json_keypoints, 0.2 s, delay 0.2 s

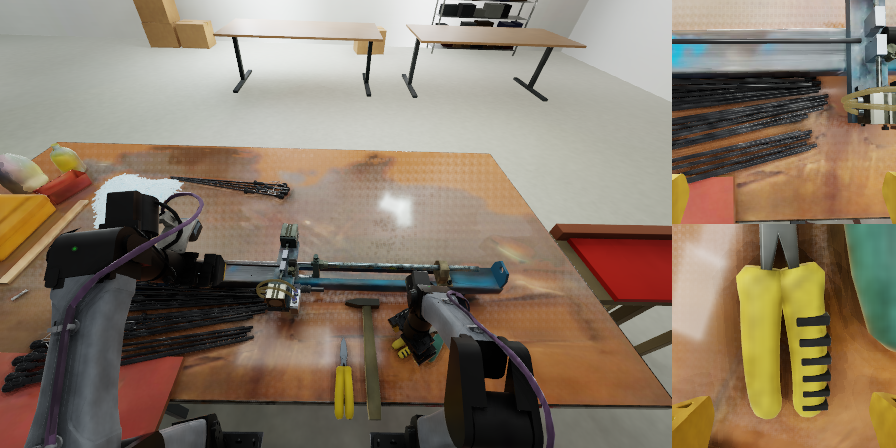R 235 -242 40, -1 0 -100, -88 -47 1, 76. L 273 265 319, 49 -2 -87, -2 -100 2, 93. Camera -48 -24 799, 70 -2 -72, 0 -100 3
{"right": {"points": [236.9, -242.2, 159.5, 277.8, -219.7, 38.9, 192.9, -265.1, 40.1]}, "left": {"points": [214.2, 267.7, 423.7, 272.1, 208.6, 320.0, 274.0, 321.6, 318.3]}}

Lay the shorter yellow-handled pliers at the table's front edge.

{"right": {"points": [243.1, -241.2, 139.2, 283.6, -218.4, 18.6, 199.3, -264.5, 19.8]}, "left": {"points": [214.1, 267.6, 423.8, 272.0, 208.5, 320.1, 273.9, 321.5, 318.4]}}
